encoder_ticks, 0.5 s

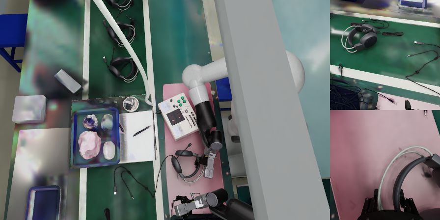R joints 60 -2 -103 -96 95 48 -50, 222 203 54, 22 40 -89, 96 -26 12, 43. L joints -22 101 53 -129 -114 5 40, 369 410 175, 63 16 -76, 26 -97 0, 69. Camera 435 356 1499, -2 -33 -94, -100 5 0
2736,2021,877,953,3132,2596,1479,43,1799,3200,2654,585,749,2101,2500,69

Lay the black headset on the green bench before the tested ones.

2810,2081,981,816,3311,2665,1346,0,1799,3200,2654,585,749,2101,2500,69
